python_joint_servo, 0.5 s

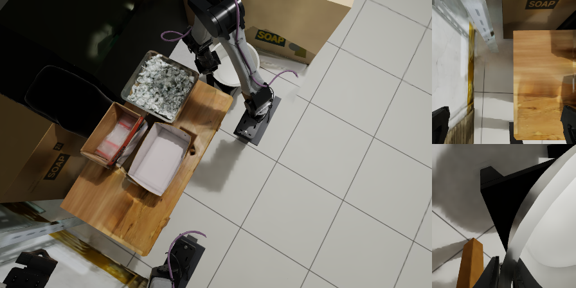R joints -22 134 58 -17 10 17, 271 -454 272, -12 -14 -98, -62 -76 18, 10. L joints 13 75 91 -79 6 12, 277 358 714, 48 0 -88, 0 -100 0, 90. Camera 5 -1 1260, 8 -16 -98, -88 -47 0
right.servo_j([-0.391, 2.344, 1.010, -0.301, 0.174, 0.300])
right.gripper.move(0.010)
left.servo_j([0.236, 1.302, 1.589, -1.371, 0.110, 0.206])
left.gripper.move(0.090)

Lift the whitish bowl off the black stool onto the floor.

right.servo_j([-0.418, 2.137, 1.006, -0.499, 0.191, 0.245])
right.gripper.move(0.000)
